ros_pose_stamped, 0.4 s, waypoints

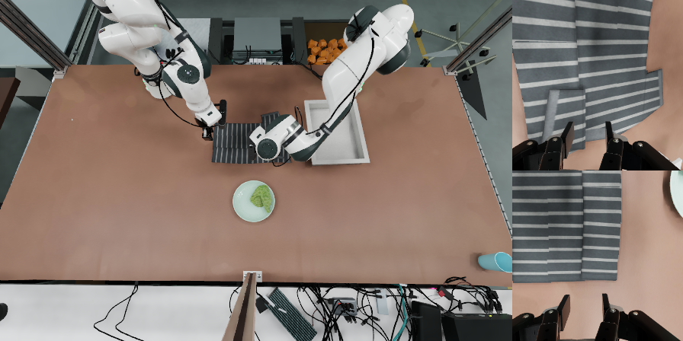R 381 -188 162, 8 0 -100, 100 2 8, 41. L 389 98 89, -48 10 -87, -88 -2 48, 40. Camera 859 32 1055, -33 -1 -95, -1 100 -1
right_pose: {position: {x: 0.3806, y: -0.1881, z: 0.1615}, orientation: {x: 0.698, y: 0.715, z: 0.029, w: 0.026}}
right_gripper: {position: 0.0411}
left_pose: {position: {x: 0.3890, y: 0.0975, z: 0.0885}, orientation: {x: 0.683, y: -0.686, z: -0.209, w: 0.140}}
left_gripper: {position: 0.0398}

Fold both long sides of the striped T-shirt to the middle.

right_pose: {position: {x: 0.3363, y: -0.1884, z: 0.1522}, orientation: {x: 0.700, y: 0.713, z: 0.030, w: 0.030}}
right_gripper: {position: 0.0401}
left_pose: {position: {x: 0.3592, y: 0.0948, z: 0.1251}, orientation: {x: 0.693, y: -0.692, z: -0.168, w: 0.113}}
left_gripper: {position: 0.0393}
